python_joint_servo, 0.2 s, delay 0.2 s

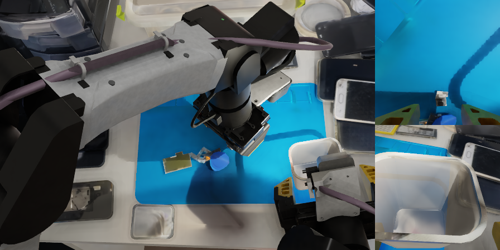R joints 71 97 19 28 55 35, 218 -99 35, 89 8 -44, 15 -98 14, 94. L joints -44 121 89 -58 1 -2, 289 33 36, 1 -1 -100, -66 -75 0, 34. Camera -1 -2 702, 41 15 -90, 6 -99 -13
right.servo_j([1.235, 1.686, 0.334, 0.483, 0.963, 0.609])
right.gripper.move(0.094)
left.servo_j([-0.765, 2.115, 1.562, -1.004, 0.009, -0.043])
left.gripper.move(0.034)

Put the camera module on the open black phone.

right.servo_j([1.288, 1.357, 0.504, -0.107, 0.924, 0.825])
left.servo_j([-0.767, 2.131, 1.492, -0.945, 0.010, -0.028])
left.gripper.move(0.033)
